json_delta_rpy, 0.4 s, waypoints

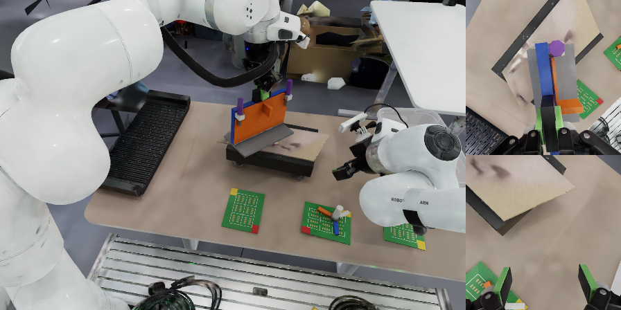R 475 -202 126, 50 21 -84, 63 -76 18, 88. L 536 67 306, 5 -11 -99, -71 -70 4, 16. Camera -113 37 798, 64 11 -76, 17 -99 0

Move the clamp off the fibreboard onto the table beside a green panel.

{"left": {"position": {"x": -31.9, "y": 27.8, "z": -1.9}, "rotation": {"roll": 2.3, "pitch": 1.2, "yaw": 28.8}, "grip": 0.00}}
